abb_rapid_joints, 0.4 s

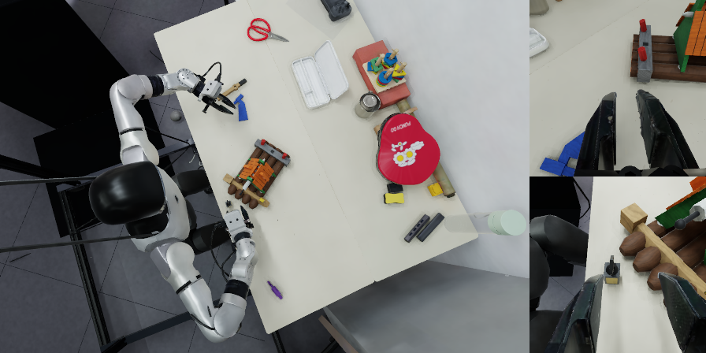R joints -61 -89 90 -33 47 -7 27, 175 -63 85, 2 81 -58, 100 0 3, 42. L joints -19 97 -53 10 -84 -28 -50, 286 252 122, 60 -70 -37, -76 -65 0, 16. Camera 240 -160 1040, 7 17 -98, 93 -37 0
T_ROB_R: MoveAbsJ [-61.5,-88.7,90.5,-33.4,47.5,-6.9,26.9], vmax, fine, tool0;
T_ROB_R: g_MoveTo 42.2;
T_ROB_L: MoveAbsJ [-19.1,97.4,-53.3,10.3,-83.7,-28.4,-50.5], vmax, fine, tool0;
T_ROB_L: g_MoveTo 16.4;

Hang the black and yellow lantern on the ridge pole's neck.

T_ROB_R: MoveAbsJ [-53.6,-84.8,94.1,-29.0,42.5,-15.5,20.7], vmax, fine, tool0;
T_ROB_R: g_MoveTo 43.3;
T_ROB_L: g_MoveTo 17.6;
